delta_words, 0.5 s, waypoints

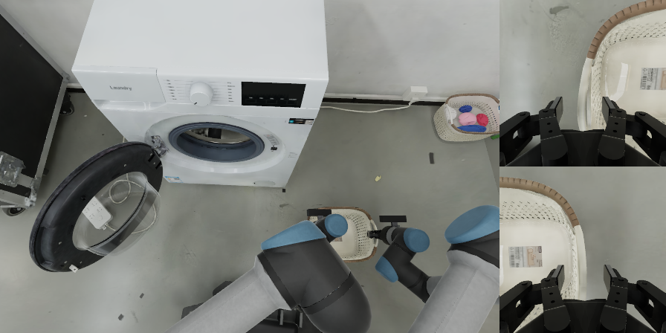R 547 1205 127, 0 98 18, 100 0 0, 49. L 251 1200 125, -13 99 0, 99 13 0, 48. Camera 1374, 0 94 34, 100 0 0

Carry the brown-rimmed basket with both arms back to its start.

R left 1 down 4 near 1 tipaway 0 close 41 L down 11 away 1 tipaway 0 close 41
